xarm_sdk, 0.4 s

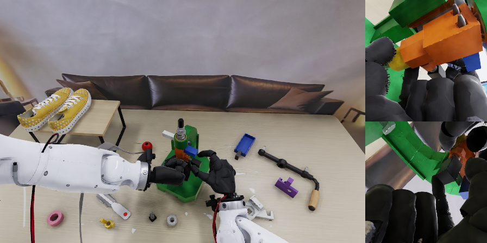R 464 -58 141, 46 89 3, -88 46 -11, 34, tips -47 -124 197, -25 -163 198, -42 -128 96, -29 -131 86, -8 -124 83. L 489 -5 114, 86 -26 -43, -29 -96 0, 24, tips -14 136 199, -9 163 184, -28 134 93, -16 135 89, 2 128 78. Camera 83 -17 686, 72 1 -69, 1 -100 -1
right.set_servo_cartesian([463.9, -58.3, 140.6, -74.8, 83.5, -12.0])
right.set_gripper_position(310)
right.move_thumb(-46.5, -123.6, 197.0)
right.move_index(-25.4, -162.6, 197.5)
right.move_middle(-42.2, -128.0, 96.2)
right.move_ring(-28.7, -131.3, 86.3)
right.move_little(-8.1, -123.9, 83.5)
left.set_servo_cartesian([488.5, -5.0, 114.1, -179.6, -64.4, -17.2])
left.set_gripper_position(212)
left.move_thumb(-13.5, 135.8, 199.3)
left.move_index(-9.0, 162.8, 183.8)
left.move_middle(-28.4, 133.9, 92.9)
left.move_ring(-15.9, 135.2, 89.2)
left.move_little(2.2, 127.8, 77.7)

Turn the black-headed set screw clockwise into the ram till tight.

right.set_servo_cartesian([462.9, -56.9, 139.5, -74.7, 83.6, -12.0])
right.set_gripper_position(0)
right.move_thumb(-37.0, -135.9, 192.7)
right.move_index(-17.9, -151.4, 190.2)
right.move_ring(-28.8, -131.3, 86.2)
left.set_servo_cartesian([488.6, -5.0, 114.2, -179.4, -64.4, -17.3])
left.set_gripper_position(0)
left.move_thumb(-13.6, 136.3, 199.2)
left.move_index(-9.1, 163.0, 183.9)
left.move_ring(-16.0, 135.2, 89.2)
